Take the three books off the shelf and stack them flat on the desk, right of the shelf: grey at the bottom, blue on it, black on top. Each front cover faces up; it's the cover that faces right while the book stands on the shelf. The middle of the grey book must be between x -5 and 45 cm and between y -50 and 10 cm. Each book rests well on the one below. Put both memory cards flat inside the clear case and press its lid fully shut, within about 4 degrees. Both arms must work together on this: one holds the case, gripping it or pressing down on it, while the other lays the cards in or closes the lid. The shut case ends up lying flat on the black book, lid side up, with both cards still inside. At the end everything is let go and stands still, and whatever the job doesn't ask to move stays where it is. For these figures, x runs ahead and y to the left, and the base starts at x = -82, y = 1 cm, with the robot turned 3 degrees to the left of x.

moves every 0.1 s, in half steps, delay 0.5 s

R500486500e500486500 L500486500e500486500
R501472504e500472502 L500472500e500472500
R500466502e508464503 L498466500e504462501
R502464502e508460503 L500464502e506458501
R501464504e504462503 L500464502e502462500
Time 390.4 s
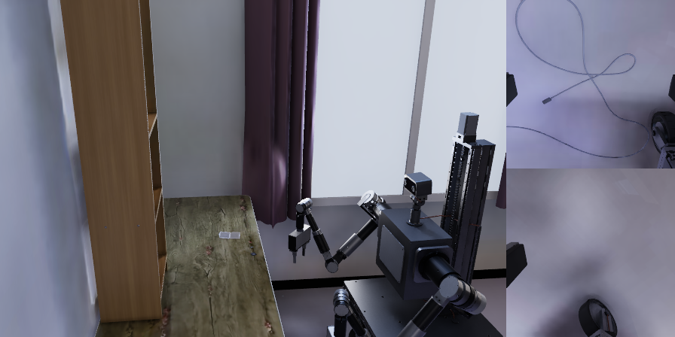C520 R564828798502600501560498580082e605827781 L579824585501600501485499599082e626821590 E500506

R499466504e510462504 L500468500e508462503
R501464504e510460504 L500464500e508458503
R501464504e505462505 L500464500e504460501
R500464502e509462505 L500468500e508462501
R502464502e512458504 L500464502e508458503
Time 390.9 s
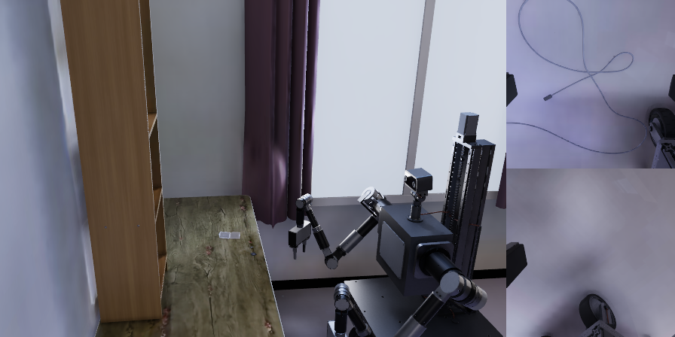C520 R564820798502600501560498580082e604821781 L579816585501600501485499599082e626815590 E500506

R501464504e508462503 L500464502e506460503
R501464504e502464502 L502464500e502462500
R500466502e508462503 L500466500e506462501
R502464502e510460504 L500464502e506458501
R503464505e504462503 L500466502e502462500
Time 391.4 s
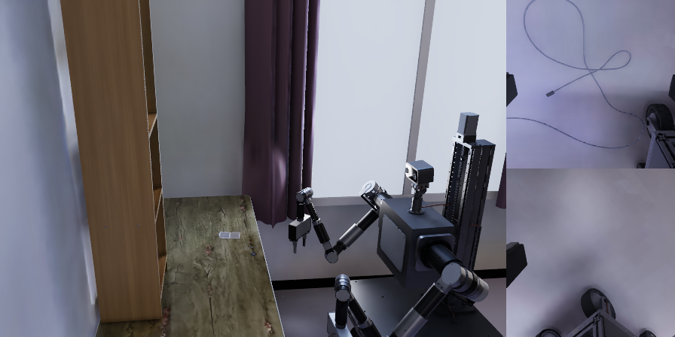C520 R563812797501600501560498580082e604813781 L579808585501600501485499599082e625807590 E500506

R501464504e508462503 L500468500e508462503
R501462504e509458505 L500464500e506458503
R501464504e505462505 L500464500e504460501
R500466502e512462504 L500466502e508460501
R502464502e512458504 L500464502e508456503
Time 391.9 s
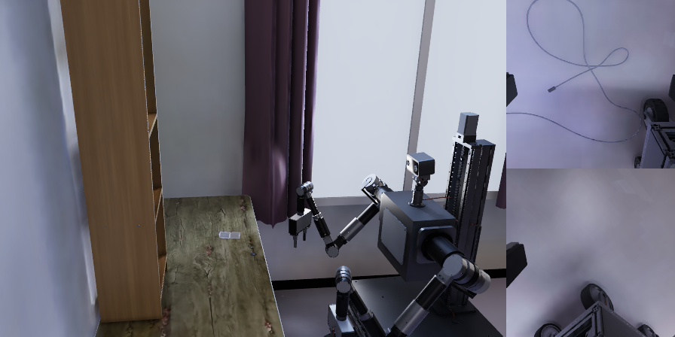C520 R564803798502600501560498580082e604804781 L579799585501600501485499599082e626798590 E500506

R501464504e508460503 L500464500e504460503
R501464504e502462502 L500464500e500462500
R500464502e508462503 L498466500e504462501
R502462502e508460503 L500464502e506458501
R501464504e504462503 L502464502e502462500
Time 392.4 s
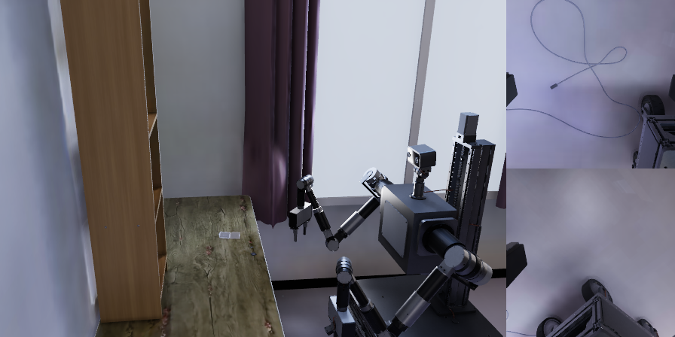C520 R564794797502600501560498580082e604795781 L579790585501600501485499599082e625790590 E500506

R499466504e509462505 L500466500e506460503
R501464504e509460505 L500464500e506458503
R501464504e506462503 L500464500e502460500
R500464502e510460504 L498466502e508460501
R502464502e512458504 L500464502e508456503
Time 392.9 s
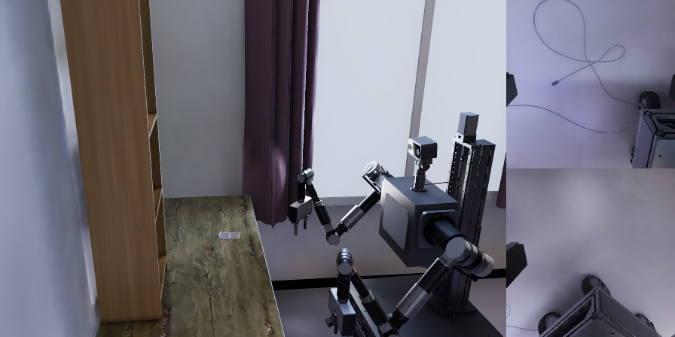C520 R564786798502600501560498580082e604787781 L579782585501600501485499599082e626781590 E500506

R501464504e508462503 L500464500e504460503
R503464505e504464503 L500464500e500462500
R499464504e508462503 L500466500e504460501
R501464504e508460503 L500464500e506458501
R502464502e504462503 L500464502e502460500
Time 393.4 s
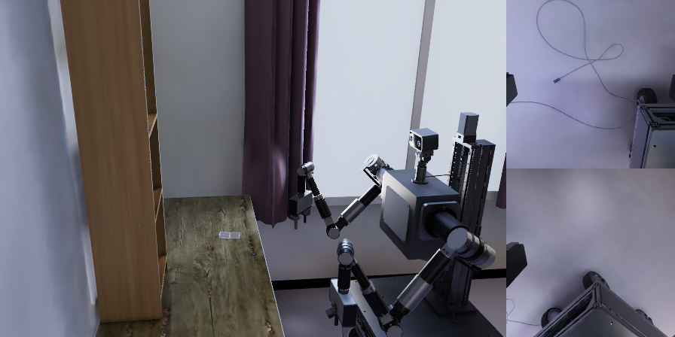C520 R564776798502600501560498580082e604777781 L579772585501600501485499599082e625771590 E500506

R502466502e509462505 L500466502e506460503
R501462504e509460505 L500464500e506458503
R501464504e506462503 L500464500e504460501
R499466504e510460504 L500466500e508460501
R502464502e512458504 L500464502e508456501
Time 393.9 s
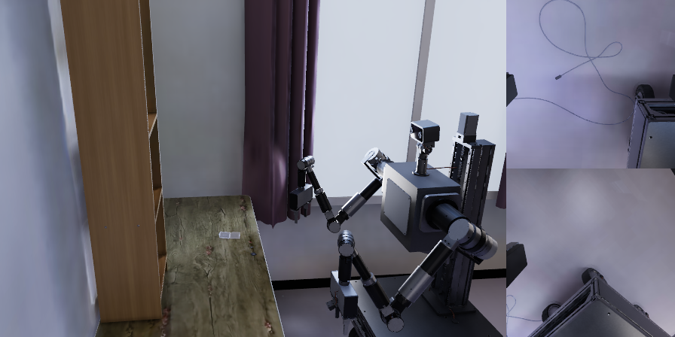C520 R564767798502600501560498580082e604768781 L579763585501600501485499599082e626763590 E500506

R501464504e507460505 L500464502e504460501
R501464504e501462504 L500464500e500462502
R499464504e508462503 L498466500e506462503
R502462502e508460503 L500464502e506458501
R500464502e514460504 L500466500e510458502
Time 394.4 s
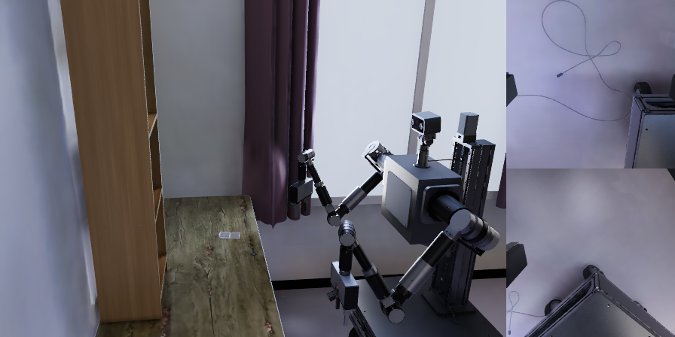C520 R564759798502600501560498580082e604760781 L579755585501600501485499599082e625754590 E500506

R501464504e516458504 L500464500e510456504
R501464504e512460504 L500464500e506458503
R501464504e506462503 L500464502e504460501
R500466502e512462504 L500466502e508460501
R502464502e512460504 L500464500e508456503
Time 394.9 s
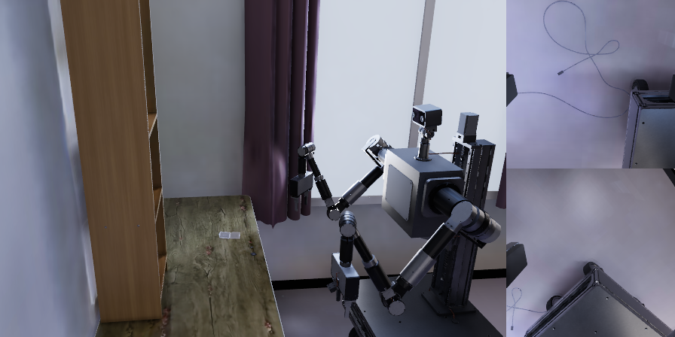C520 R563750798502600501560498580082e603751781 L579746585501600501485499599082e625745590 E500506

R503464505e507462505 L500464500e504460503
R501464504e501464504 L500464502e502462500
R499464504e508462503 L500466502e506462501
R502462502e508460503 L500464500e506458501
R502464502e506462503 L500464500e502462500
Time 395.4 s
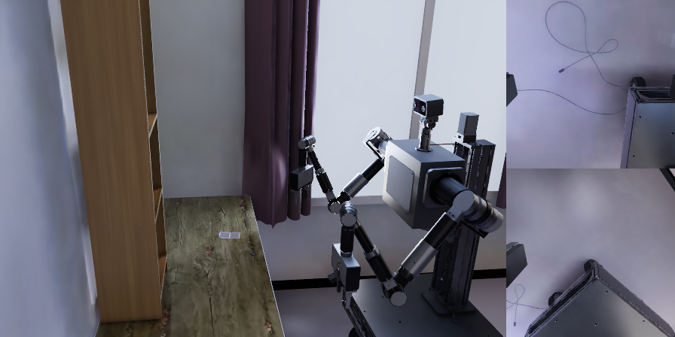C520 R563742798501600501560498580082e604743781 L579738585501600501485499599082e625737590 E500506

R499466504e510462504 L500466500e506460503
R501464504e510460504 L500464500e508458503
R501476504e506474503 L500476502e504472501
R500492502e512488504 L500494502e508486501
R502498502e516492504 Le512490504
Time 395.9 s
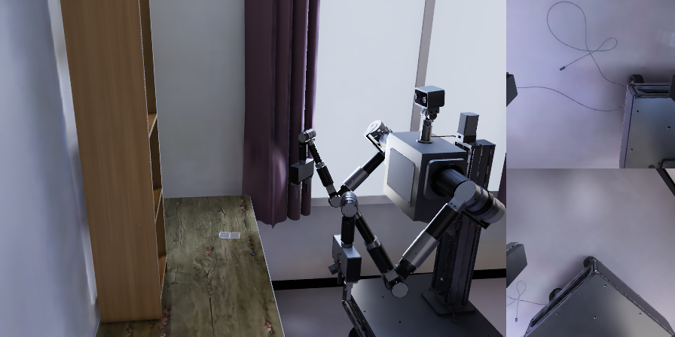C520 R564733798502600501560498580082e604735781 L579729585501600501485499599082e626729590 E500506

R503498505e508494503 Le504494501
R501498504e502500502 Le500498500
R501498504e499500504 Le500498500
hold
hold
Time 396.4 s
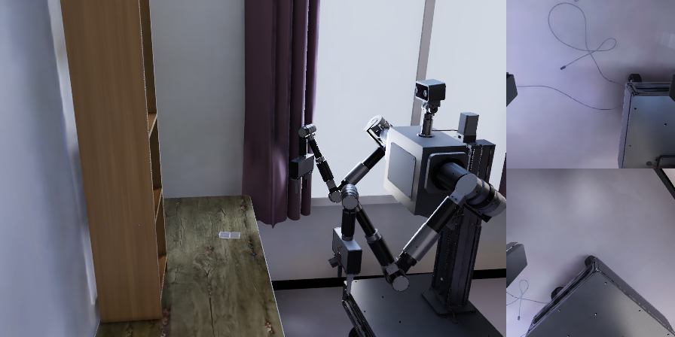C520 R563728797501600501560498580082e604730781 L579724585501600501485499599082e626724590 E500506

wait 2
R500486500e500486500 L500484500e500484500
R500472500e500472500 L500470500e500470500
R498464500e506462501 L498466500e506462501
R500462500e508458501 L500464500e506460501
R502464500e504462501 L502464500e502462500
R500466500e510462502 L500466500e506462503
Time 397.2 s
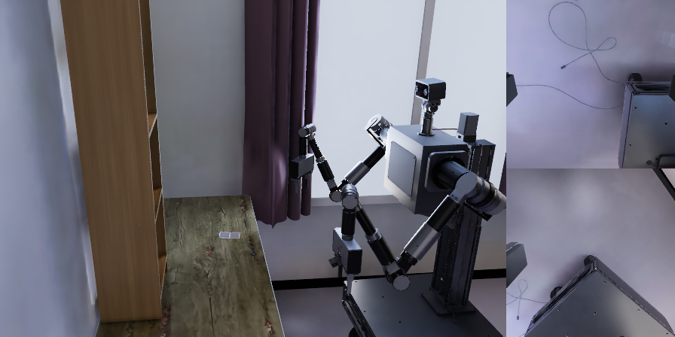C520 R564728798502600501560498580082e605728781 L579724585501600501485499599082e626722590 E500506

R500464500e510458502 L500462500e506458503
R500464500e504460501 L500464500e504460501
R498464500e510460504 L500466500e508460501
R500462500e510458504 L502462500e508458501
R502464500e508460501 L500462500e506460501
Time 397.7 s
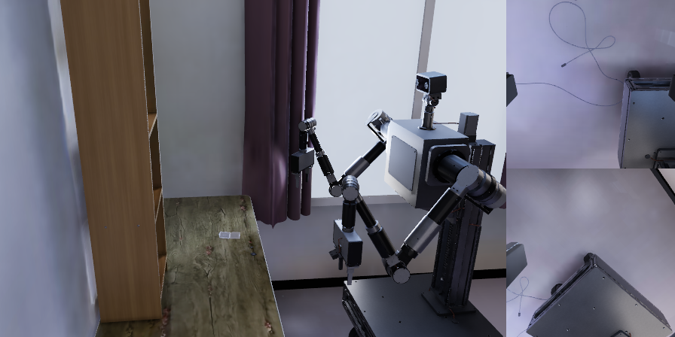C520 R564719798502600501560498580082e604720781 L579715585501600501485499599082e625715590 E500506

R500466500e512460502 L498466500e510460504
R500462500e512456502 L500464500e510458504
R500462500e508458501 L500464500e506460501
R500464500e504462501 L500464500e504462501
R500470500e510466504 L500470500e508466501
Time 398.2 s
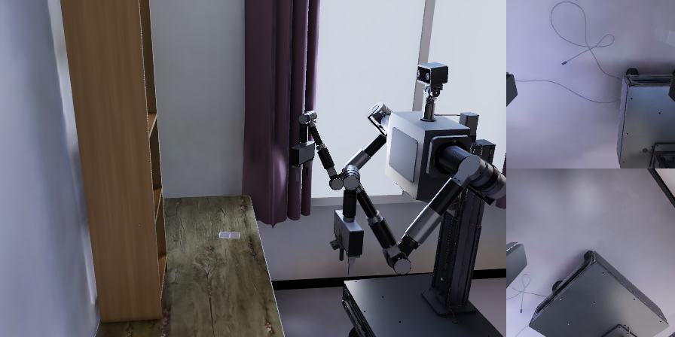C520 R564710798502600501560498580082e604712781 L579706585501600501485499599082e625706590 E500506

R502480500e510476504 L502480500e508476501
R498494500e512488502 L500494500e510488504
Re506494501 Le506494501
Re500500500 Le502500500
Re500500500 Le500500500
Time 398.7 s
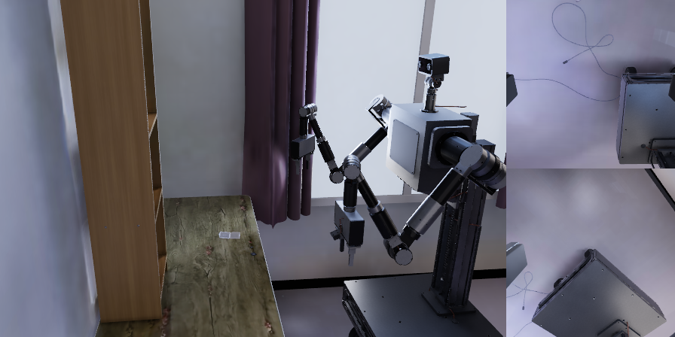C520 R564702798502600501560498580082e604704781 L579698585501600501485499599082e625698590 E500506

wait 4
E465665
E465665
E486622
E499552
E500510
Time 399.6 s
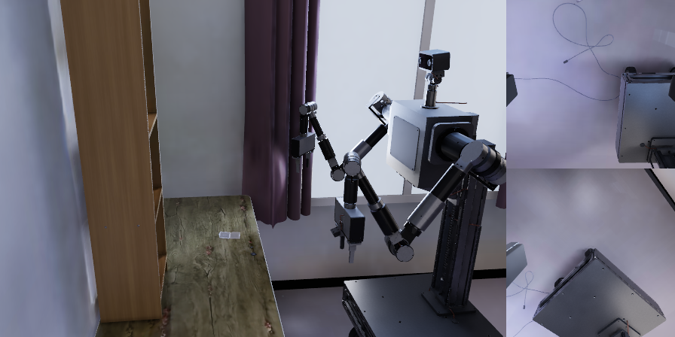C520 R564701798501600501560498580082e605702781 L579697585501600501485499599082e626696590 E499513

hold
hold
B504497502
B509495505
B513493507
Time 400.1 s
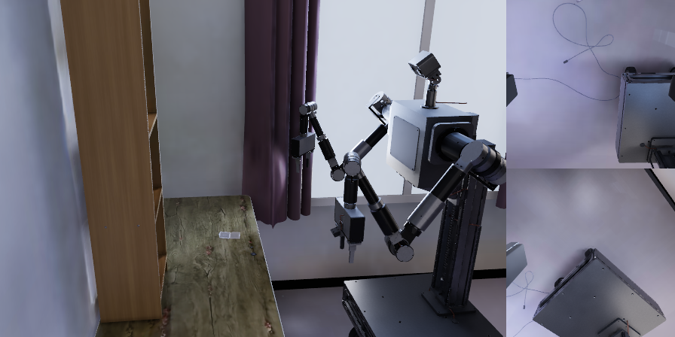C520 R564701798501600501560498580082e604702781 L579697585501600501485499599082e626696590 E493539

B516491509
B517490510
B517490510
B517489510
B517489510
B517489510
B517490510
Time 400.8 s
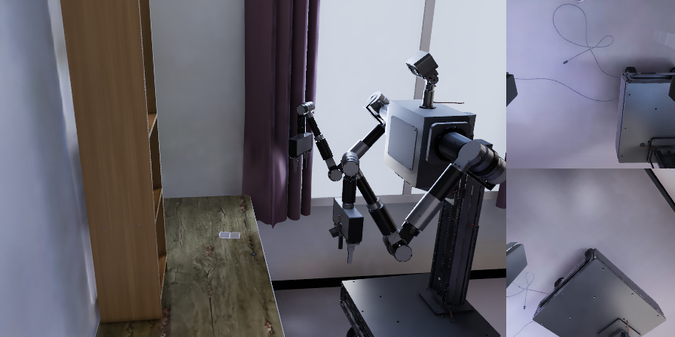C520 R559701797501600501559498581082e600702781 L577697584501600501484499599082e624696590 E493539

B517490510
B517490510
B517490510
B517489510
B517489510
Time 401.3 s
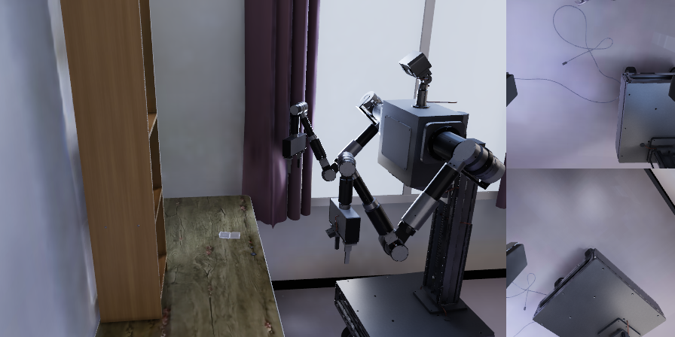C520 R551701796501600501557498582082e593702781 L574697584501600501481499598082e621696591 E493539

B517489510
B517490510
B517490510
B517490510
B517490510
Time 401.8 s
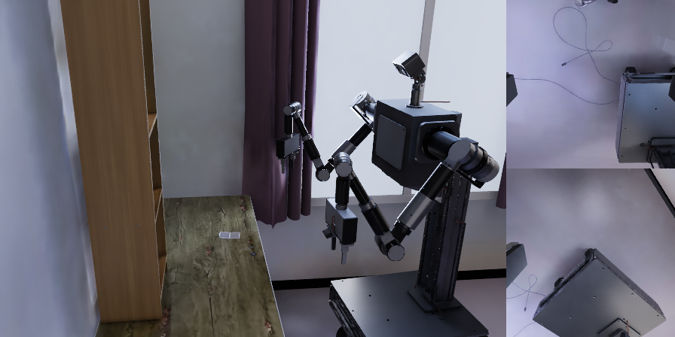C520 R542701794501600501555498584082e585702781 L571697583501600501479499598082e618696591 E493539

B517489510
B517489510
B517489511
B517489511
B517490510
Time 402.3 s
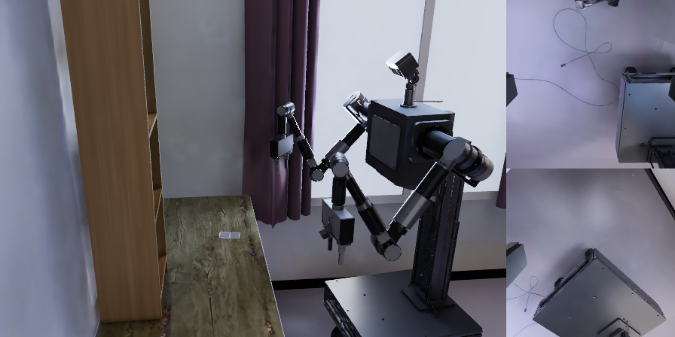C520 R535701793501600501553498585082e578702780 L569697582501600501477499597082e615696592 E493539

B517490510
B517490510
B516490510
B516489510
B516489510
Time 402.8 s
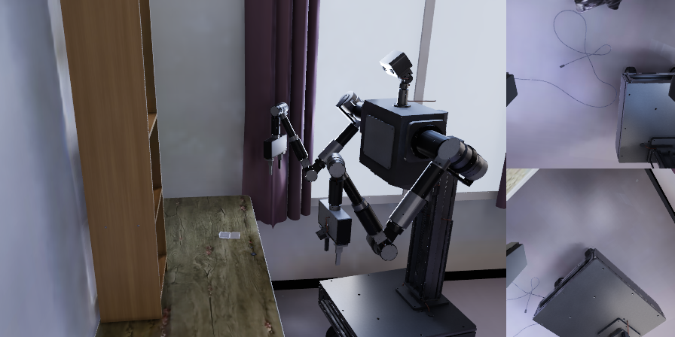C520 R528701791501600501551498586082e570702780 L566697581501600501474499597082e612696592 E493539

B517489510
B517489510
B517490510
B517490511
B517490510
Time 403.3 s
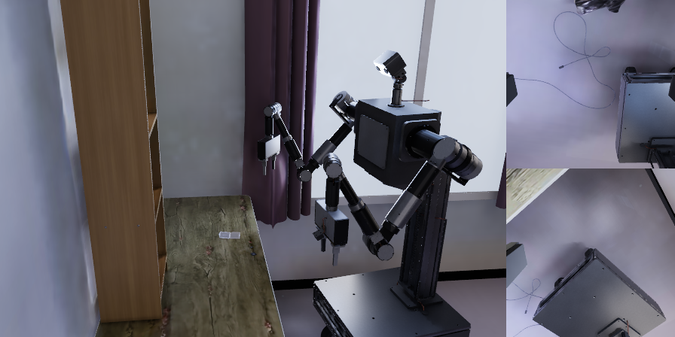C520 R520701789501600501549498587082e563702779 L564697580501600501472499596082e609696592 E493539

B517490510
B517489510
B517489510
B517489510
B517489510
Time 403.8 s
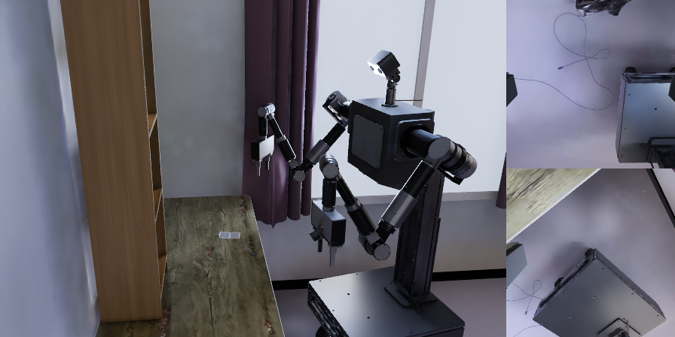C520 R512701787501600501547498588082e555702778 L561697579501600501469499595082e606696592 E493539

B517490510
B517490511
B516490511
B516489510
B516489510
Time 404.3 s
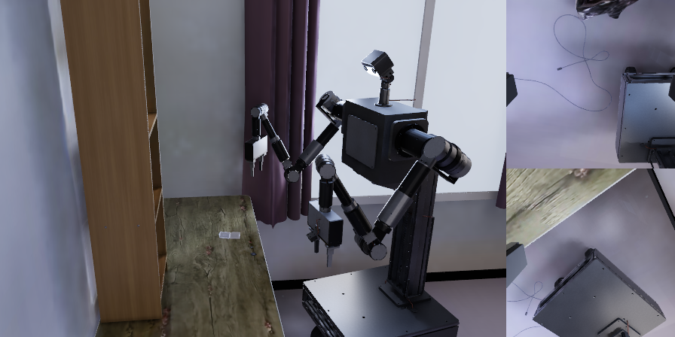C520 R504701785501600501545498590082e548702776 L558697578501600501467499594082e603696592 E493539

B517489510
B517490510
B517490510
B517490510
B517489510
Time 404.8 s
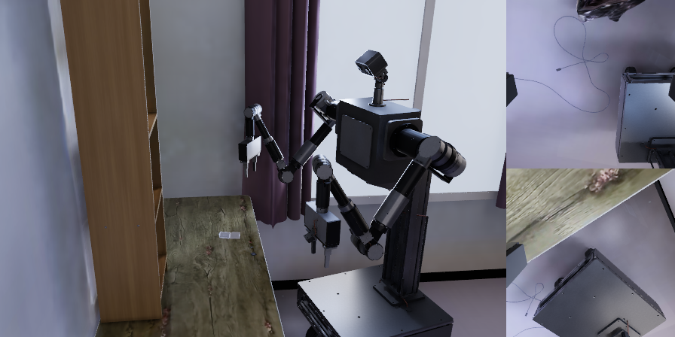C520 R497701782501600501542498591082e540702775 L556697577501600501465499594082e600696592 E493539

B517489510
B517489510
B517489510
B516490510
B516490511
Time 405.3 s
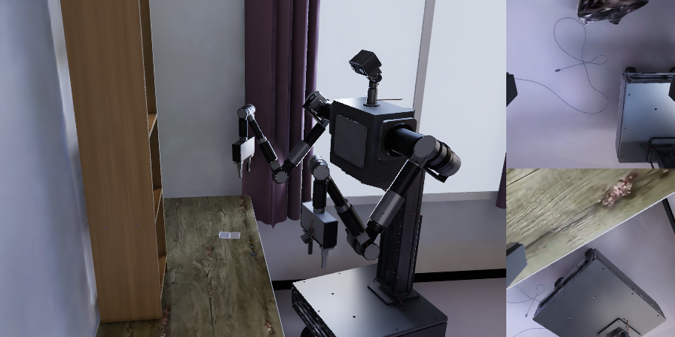C520 R489701780501600501540498592082e533702773 L553697576501600501463499593082e597696592 E493539

B516490510
B517489510
B517489510
B517489510
B517489510
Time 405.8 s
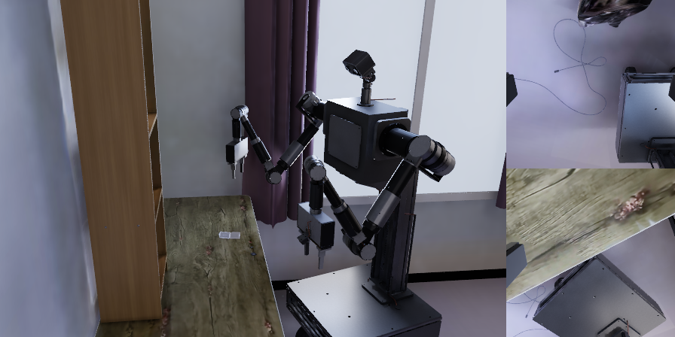C520 R482701777501600501538498592082e526702772 L551697575501600501461499592082e595696592 E493539

B516490510
B516490510
B512492508
B508494505
B504496503
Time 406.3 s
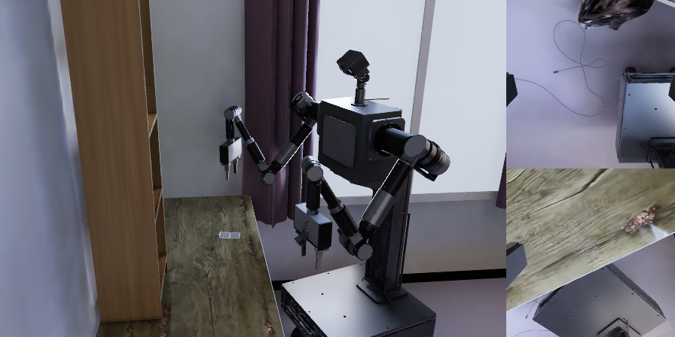C520 R474701774501600501536498593082e519702770 L548697574501600501458499591082e592696592 E493539

hold
hold
hold
hold
R506506487500496500463 L494504506499506502460
